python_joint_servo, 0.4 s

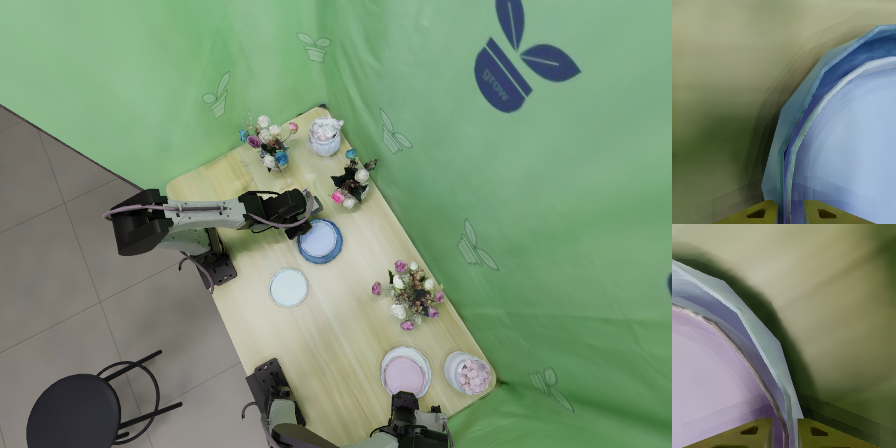R joints -37 102 57 -31 -15 -3, 306 -402 20, 35 7 -93, -49 -84 -25, 8. L joints -9 78 33 -16 6 -17, 290 169 35, 47 -17 -87, 6 -97 22, 7. Camera 251 -92 1035, 11 21 -97, 88 -47 0
right.servo_j([-0.642, 1.774, 0.994, -0.543, -0.263, -0.044])
right.gripper.move(0.008)
left.servo_j([-0.155, 1.353, 0.568, -0.275, 0.110, -0.292])
left.gripper.move(0.007)

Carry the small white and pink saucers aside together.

right.servo_j([-0.650, 1.776, 0.999, -0.538, -0.277, -0.051])
right.gripper.move(0.000)
left.servo_j([-0.169, 1.385, 0.553, -0.269, 0.080, -0.283])
left.gripper.move(0.000)
